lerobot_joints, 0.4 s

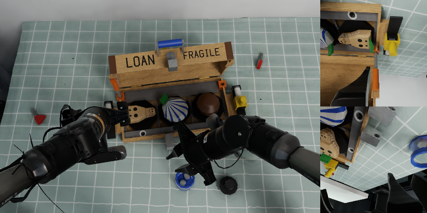R joints 44 89 -46 42 40 62, 175 -17 90, -6 52 -85, -82 -51 -25, 28. L joints -42 81 -43 40 36 99, 289 161 120, 56 3 -83, -12 99 -5, 94. Camera 3 0 849, 38 3 -93, 0 -100 -3
{"right_j1.pos": 44.0, "right_j2.pos": 88.6, "right_j3.pos": -45.7, "right_j4.pos": 42.3, "right_j5.pos": 40.2, "right_j6.pos": 62.0, "right_grip.pos": 28, "left_j1.pos": -42.0, "left_j2.pos": 81.0, "left_j3.pos": -42.9, "left_j4.pos": 40.3, "left_j5.pos": 36.4, "left_j6.pos": 99.0, "left_grip.pos": 96}

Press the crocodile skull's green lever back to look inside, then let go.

{"right_j1.pos": 43.9, "right_j2.pos": 92.3, "right_j3.pos": -51.6, "right_j4.pos": 39.6, "right_j5.pos": 34.8, "right_j6.pos": 23.0, "right_grip.pos": 29, "left_j1.pos": -40.5, "left_j2.pos": 89.0, "left_j3.pos": -43.2, "left_j4.pos": 49.9, "left_j5.pos": 32.3, "left_j6.pos": 90.8, "left_grip.pos": 96}
